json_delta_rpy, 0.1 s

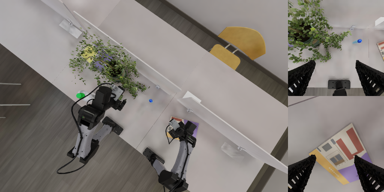R 322 -211 72, 0 7 -100, 97 -25 -2, 93. L 272 277 315, 46 0 -89, 2 -100 1, 94. Camera 329 123 957, 6 4 -100, 60 -80 0

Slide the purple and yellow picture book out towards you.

{"right": {"position": {"x": 8.3, "y": -1.4, "z": 0.2}, "rotation": {"roll": 0.6, "pitch": -0.3, "yaw": -4.0}, "grip": 1.00}}
